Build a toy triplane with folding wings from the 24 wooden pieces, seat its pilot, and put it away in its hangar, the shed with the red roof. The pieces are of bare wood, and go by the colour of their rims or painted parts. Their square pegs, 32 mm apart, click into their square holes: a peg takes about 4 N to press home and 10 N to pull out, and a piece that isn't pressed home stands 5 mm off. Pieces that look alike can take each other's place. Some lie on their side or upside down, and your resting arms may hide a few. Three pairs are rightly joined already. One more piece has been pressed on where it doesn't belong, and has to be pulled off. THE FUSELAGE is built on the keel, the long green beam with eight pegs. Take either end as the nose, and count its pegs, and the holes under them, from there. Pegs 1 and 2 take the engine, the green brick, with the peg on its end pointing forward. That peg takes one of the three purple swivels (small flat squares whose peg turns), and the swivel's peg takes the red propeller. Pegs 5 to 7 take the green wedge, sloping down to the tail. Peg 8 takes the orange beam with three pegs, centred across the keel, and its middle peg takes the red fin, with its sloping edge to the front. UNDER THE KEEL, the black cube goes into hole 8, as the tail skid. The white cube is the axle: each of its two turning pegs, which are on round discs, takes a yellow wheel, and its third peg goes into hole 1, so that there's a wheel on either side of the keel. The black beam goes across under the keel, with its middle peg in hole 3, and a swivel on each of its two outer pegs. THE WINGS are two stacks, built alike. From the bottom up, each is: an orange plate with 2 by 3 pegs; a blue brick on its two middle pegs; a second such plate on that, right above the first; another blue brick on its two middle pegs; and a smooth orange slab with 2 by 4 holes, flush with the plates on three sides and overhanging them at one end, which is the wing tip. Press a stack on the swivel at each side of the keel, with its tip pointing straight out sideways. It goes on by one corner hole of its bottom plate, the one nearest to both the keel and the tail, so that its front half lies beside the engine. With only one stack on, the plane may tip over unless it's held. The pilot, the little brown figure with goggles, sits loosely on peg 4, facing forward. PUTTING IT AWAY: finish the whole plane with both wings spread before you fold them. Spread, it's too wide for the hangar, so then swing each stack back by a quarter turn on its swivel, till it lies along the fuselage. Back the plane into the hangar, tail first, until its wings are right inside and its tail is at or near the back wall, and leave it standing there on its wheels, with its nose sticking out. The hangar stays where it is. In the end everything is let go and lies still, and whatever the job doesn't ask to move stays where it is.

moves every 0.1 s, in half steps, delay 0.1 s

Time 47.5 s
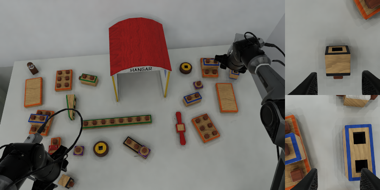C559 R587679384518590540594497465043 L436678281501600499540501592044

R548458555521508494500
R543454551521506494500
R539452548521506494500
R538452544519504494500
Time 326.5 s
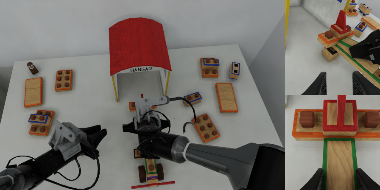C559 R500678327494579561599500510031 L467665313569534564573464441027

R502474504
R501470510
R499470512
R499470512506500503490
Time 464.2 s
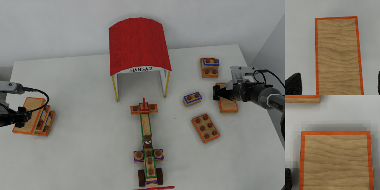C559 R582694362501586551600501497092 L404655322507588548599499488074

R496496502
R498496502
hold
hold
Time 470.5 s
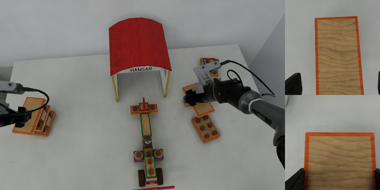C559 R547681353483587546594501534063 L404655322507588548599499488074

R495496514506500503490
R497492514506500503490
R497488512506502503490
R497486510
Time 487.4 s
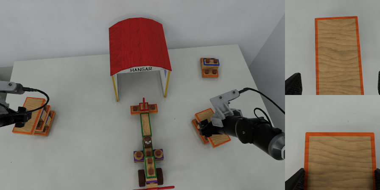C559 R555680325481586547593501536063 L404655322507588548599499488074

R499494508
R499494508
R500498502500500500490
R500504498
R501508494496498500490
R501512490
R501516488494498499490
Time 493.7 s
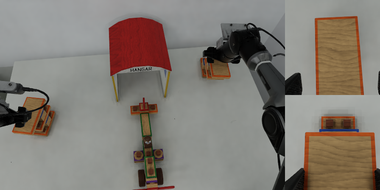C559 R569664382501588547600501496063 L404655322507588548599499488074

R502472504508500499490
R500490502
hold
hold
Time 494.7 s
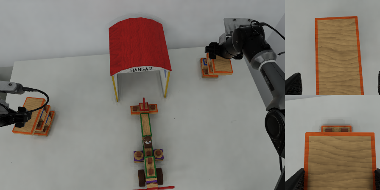C559 R569659383501586551600501495063 L404655322507588548599499488074

hold
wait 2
R500504522
R502506542
R503508547
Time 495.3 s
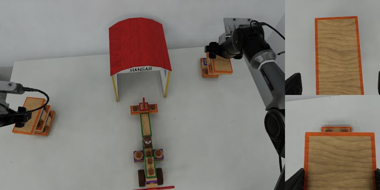C559 R569659384501586551600501495063 L404655322507588548599499488074

R504516539
R507520531
R507516527
R508512523
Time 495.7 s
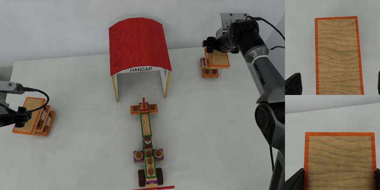C559 R569661391502586552600501495063 L404655322507588548599499488074

R508510519496498500490
R507506513
R505510507
R504514502
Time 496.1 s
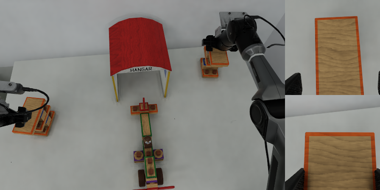C559 R569663394502586551600500496063 L404655322507588548599499488074

R504514500
R504510500
R504508500
R504506500
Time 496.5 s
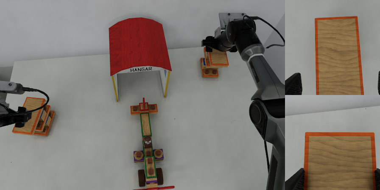C559 R569664394502586551600500496063 L404655322507588548599499488074

R504506500
R504506500
R502506500
R500504500
R500502500
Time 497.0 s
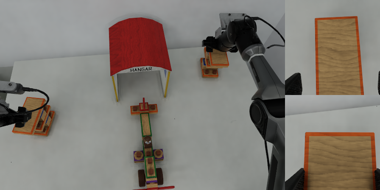C559 R570664395502586550600500496063 L404655322507588548599499488074

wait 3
R500506500
R500512500
R500512500
R500508500
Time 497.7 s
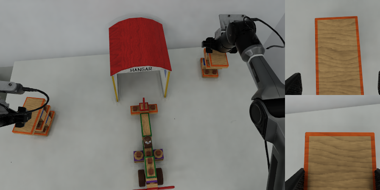C559 R570666394501587550600500497063 L404655322507588548599499488074

R500504502
R500504502
R500504502
R500506502
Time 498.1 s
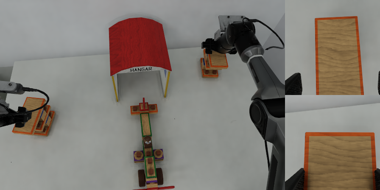C559 R570667395501587550600501497063 L404655322507588548599499488074

R500506500
R500506500
R500504498
hold
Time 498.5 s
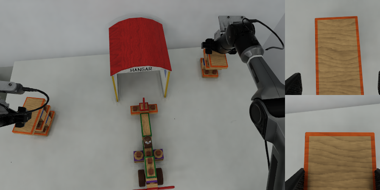C559 R570667395501586550600501497063 L404655322507588548599499488074

hold
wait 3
R498500500
R498502498
R498508496
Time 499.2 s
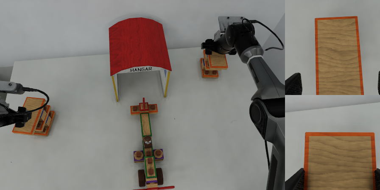C559 R570668395501587550600501497063 L404655322507588548599499488074

R498512496498500500490
R499516494496500500490
R499520492492500499490
R499526492492500499490
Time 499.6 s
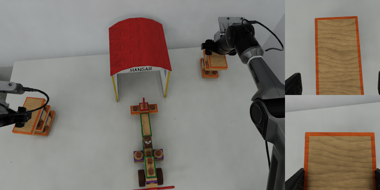C559 R570668395501586551600501496063 L404655322507588548599499488074

R499530490490500499490
R499536488488500499490
R499538488488500499490
R499542486488500499490
R500548484486500499490
R500552482484500498490
R500558482484500498490
R500558482484500498490
R500562478482502498490
R501568476480502498490
R501566476480500498490
R501572474478500498490
R501576472476500497490
R501576472476500497490
R501580470476500497490
R501586468474500497490
R501586468474500497490
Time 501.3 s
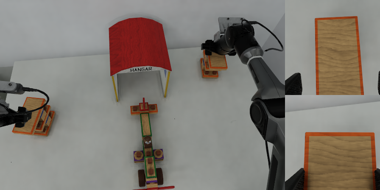C559 R570669395501586551600501496063 L404655322507588548599499488074

R502590466472500497490
R502594464470500497490
R502594464470500499490
R502598460468500499490
R502600458468502499490
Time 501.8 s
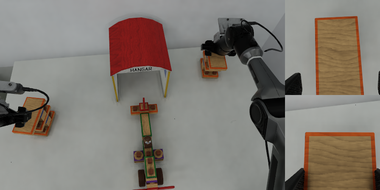C559 R570669395501586550600501496063 L404655322507588548599499488074

R500500500500500500490
hold
R500512496
R500512496
R500514496496500500514 L503524510502500500519
R500514496496500500512 L504548523502500500519
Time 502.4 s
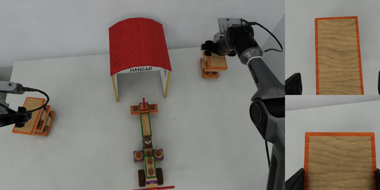C559 R570669395501586550600501496064 L404655322506587548599499488078

R500512496496500500510 L505570527502498500510
R500512496 L509584527
R500484484 L508562517
R499460474 L505534511
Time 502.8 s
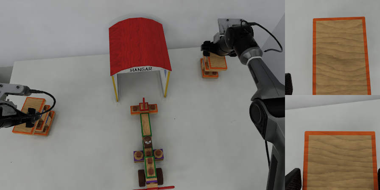C559 R570670394501587550600501496074 L404664326506587549599499489092

R499444470 L504514504
R497436470 L504510500
R497442474502500500500 L506510501
R497454476 L506510499
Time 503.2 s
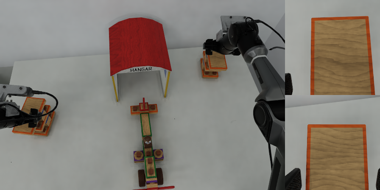C559 R570663391502587549600501496074 L404666327505587550599500490092

R496466479 L504508498
R496472481 L502506498
R494474483
R494476483
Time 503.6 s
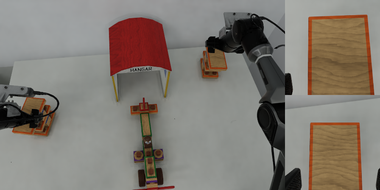C559 R571659388502587549600501495074 L405667327506587549599500489092

R494476485
R494476485
R495480487
R495486491
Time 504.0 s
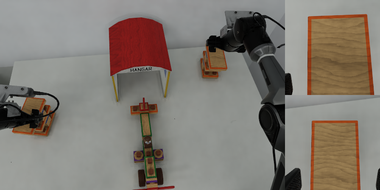C559 R570656387502587549600501495074 L405667327506587549599500489092

R495490493
R495490493
R494492495
R494492495
R494492495
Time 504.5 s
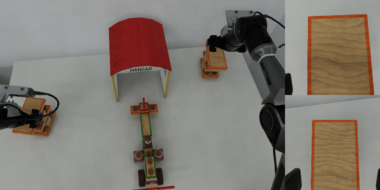C559 R570655386502587549600501495074 L405667327506587549599500489092

R496494498
R498494500
hold
hold
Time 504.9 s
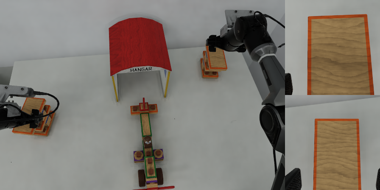C559 R570655386502587549600501496074 L405667327506587549599500489092

hold
hold
L503518510
L502530518
L502534520
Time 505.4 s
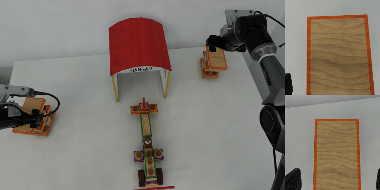C559 R570654386502587549600501496074 L405668328506587549599499489092

L500530518
L500524516
L501520514
L501516512
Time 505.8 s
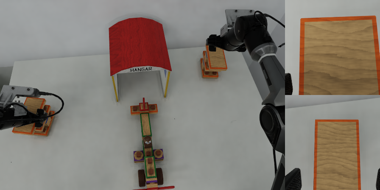C559 R570654386502587549600501496074 L406674331506587549599499489092

L501512510
L501506508
L501506508
L501508508
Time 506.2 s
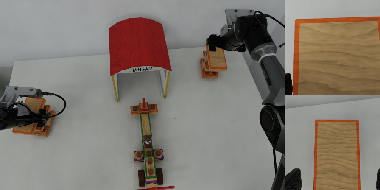C559 R570654386502587549600501496074 L406677332506587549599499489092

L499508508
L499502506
L500498504
L500494504
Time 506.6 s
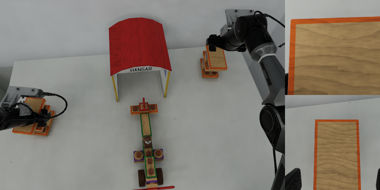C559 R570654386502587549600501496074 L406679333506587548599499489092

L500494502
L500494502
L500494502
L500494502
L500494502
L498494502
L498494502
L498496502
L498496502
L498496502
L500496502
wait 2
L500498500500502500460
L500498500500502500460
L500500498500500500460
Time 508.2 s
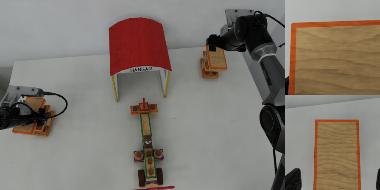C559 R570654386502587549600501496074 L406678333506587549599499489071

L500500498498500498460
L500500498498500498460
L500500498498500500460
hold
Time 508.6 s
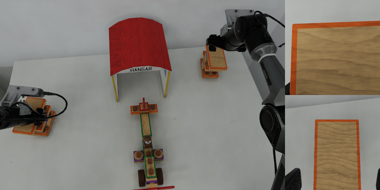C559 R570654386502587549600501496074 L406678333506587549599499488063

hold
hold
hold
L508474501500502500490
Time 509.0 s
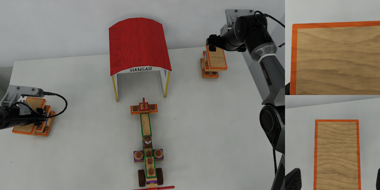C559 R570654386502587549600501496074 L406678333506587548599499488063

L518450502502506500490
L546444501500518500490
L568446505502526500490
L558464504502522500490
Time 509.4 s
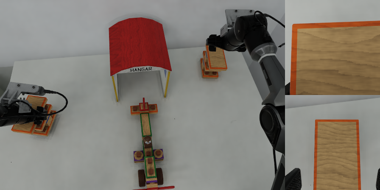C559 R570654386502587549600501496074 L410673332509588546599498483063

L564476501502524500490
L571480497502528500490
L571482497502530500490
L579484490502534500490
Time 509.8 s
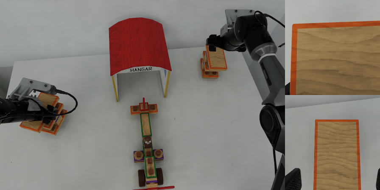C559 R570654386502587549600501496074 L420669332516588544595498470063

L584486485500536500490
L576488484500532500490
L579488478500534500490
L581490474500536500490
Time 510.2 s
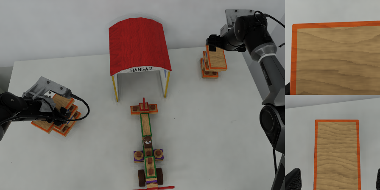C559 R570654386502587549600501496074 L432667330524588540588498453063

L573492475500532498490
L576492470500534498490
L578490466498536498490
L572492469498532496490
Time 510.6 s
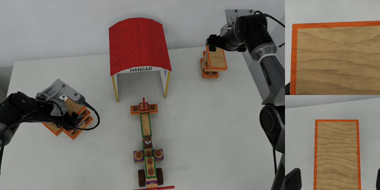C559 R570654386502587549600501496074 L443665326530589535578498437063

L572492463498534496490
L575492458498536496490
L568492461498532496490
L571492455498534496490
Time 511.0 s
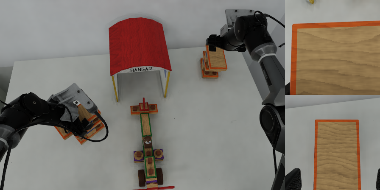C559 R570654386502587549600501496074 L454663321536589528565498424063

L574492449499536494490
L563494454497532494490
L564494448497534494490
L568492443497536494490
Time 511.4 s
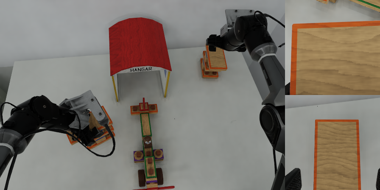C559 R570654386502587549600501496074 L463661314541589522550498413063

L560494450495532493490
L558494446495532493490
L556496446495532493490
L554494445495530493490
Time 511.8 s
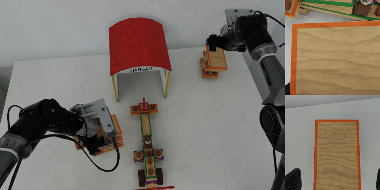C559 R570654386502587549600501496074 L470659307545588515534498406063

L541498458495522493490
L534500461493518493490
L532502463493518493490
L532502463493518493490
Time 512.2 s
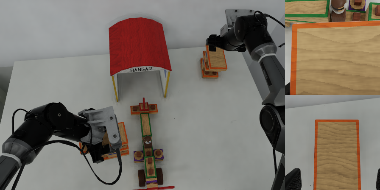C559 R570654386502587549600501496074 L475658302546588510523499403063

L530502465493516493490
L528502467493512493490
L525502470493512493490
L525502470493512493490
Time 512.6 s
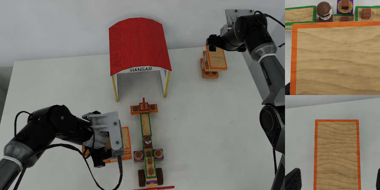C559 R570654386502587549600501496074 L477657299547588507516499401063

L525502470491512493490
L525502472491510493490
L520504478490506495490
L518504484492504495490
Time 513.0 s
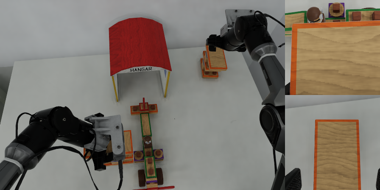C559 R570654386502587549600501496074 L479657297548588504511499401063

L516506486492504495490
L514506485492502495490
L513506487492502495490
L511506489492502495490
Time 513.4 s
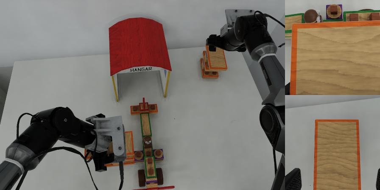C559 R570654386502587549600501496074 L480656296548588504510498401063

L509504491494502495490
L505504494
L502506496
L500506500
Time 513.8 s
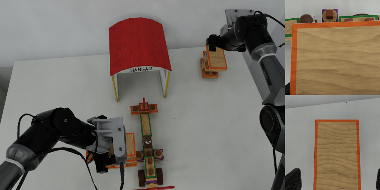C559 R570654386502587549600501496074 L481656295550587502509496401063

hold
hold
hold
hold
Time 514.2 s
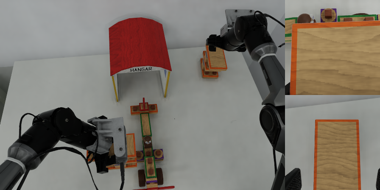C559 R570654386502587549600501496074 L481657295550587501509495401063

L510500501
L520502500
L526502501
L526502505
L523500508
L519496510
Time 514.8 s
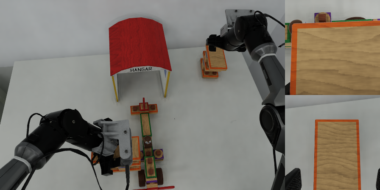C559 R570654386502587549600501496074 L485658293550587498507494400063

L513500511
L509504511
L505506511
L503504508
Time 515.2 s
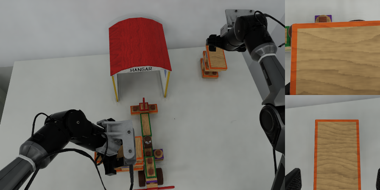C559 R570654386502587549600501496074 L486659294550587499508494401063

L504502504
L504500504
L502498504
L502498504
L502498504
L502498504
